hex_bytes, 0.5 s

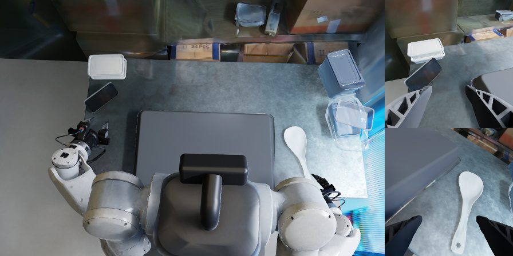R 447 1268 174, -20 65 73, 82 -29 49, 78. L -330 1173 384, 22 58 78, 96 0 -28, 48. Camera 1361, 1 96 30, 100 -1 0

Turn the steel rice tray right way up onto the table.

7EC5136CB7C8A6D4180008008008008008008006B4
